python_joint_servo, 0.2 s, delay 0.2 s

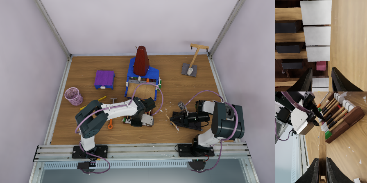R joints -11 90 30 -56 -70 -70, 163 -176 90, 3 95 -31, 67 -25 -70, 9. L joints -59 106 69 -53 0 40, 168 29 32, -1 1 -100, -99 15 1, 24. Camera -146 26 968, 50 0 -87, -1 -100 -1
right.servo_j([-0.191, 1.571, 0.522, -0.984, -1.220, -1.229])
right.gripper.move(0.009)
left.servo_j([-1.022, 1.854, 1.198, -0.926, 0.001, 0.694])
left.gripper.move(0.024)

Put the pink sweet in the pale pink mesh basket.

right.gripper.move(0.000)
left.servo_j([-1.020, 1.872, 1.175, -0.874, 0.002, 0.690])
